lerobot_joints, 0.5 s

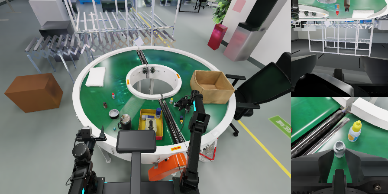R joints -16 155 141 -57 -42 113, 584 -308 51, 41 57 -71, 83 -56 3, 21. L joints 8 22 4 14 8 -1, 266 268 199, 100 1 -6, -1 100 -1, 82. Camera -124 -8 870, 69 -3 -72, -1 -100 3
{"right_j1.pos": -15.6, "right_j2.pos": 154.6, "right_j3.pos": 140.6, "right_j4.pos": -56.8, "right_j5.pos": -41.7, "right_j6.pos": 113.4, "right_grip.pos": 25, "left_j1.pos": 8.1, "left_j2.pos": 21.8, "left_j3.pos": 4.3, "left_j4.pos": 13.5, "left_j5.pos": 7.7, "left_j6.pos": -1.0, "left_grip.pos": 98}

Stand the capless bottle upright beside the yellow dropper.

{"right_j1.pos": -15.6, "right_j2.pos": 154.9, "right_j3.pos": 138.4, "right_j4.pos": -54.4, "right_j5.pos": -42.2, "right_j6.pos": 114.3, "right_grip.pos": 8, "left_j1.pos": 8.1, "left_j2.pos": 21.8, "left_j3.pos": 4.3, "left_j4.pos": 13.5, "left_j5.pos": 7.7, "left_j6.pos": -1.0, "left_grip.pos": 100}
